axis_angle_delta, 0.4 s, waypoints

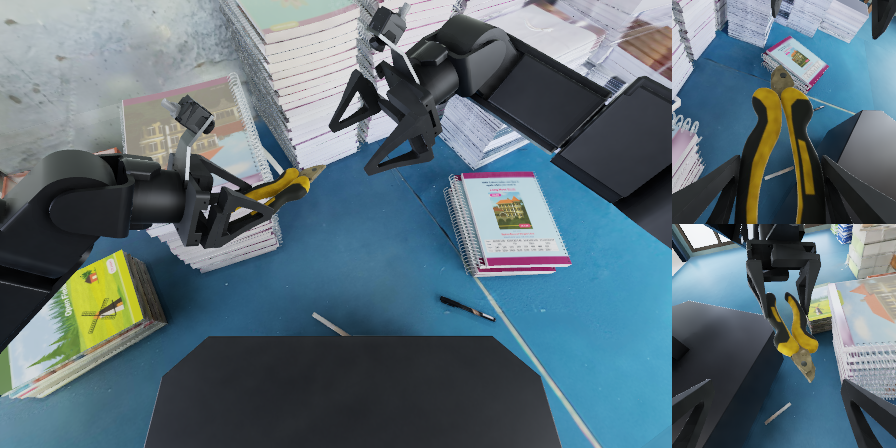R 493 2 506, -45 78 -44, 89 41 -19, 99. L 434 133 463, 35 -72 -60, -77 -59 27, 61. Base. Camera 218 27 784, 49 0 -87, 0 -100 0

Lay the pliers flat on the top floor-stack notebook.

right position: 0.1 0.0 0.0; rotation: 0.81 0.17 -0.57 1.3; gripper: 10.0
left position: -0.3 -0.2 -0.1; rotation: 0.72 0.00 -0.70 3.2; gripper: 2.0
base: 0.0 0.0 0.1
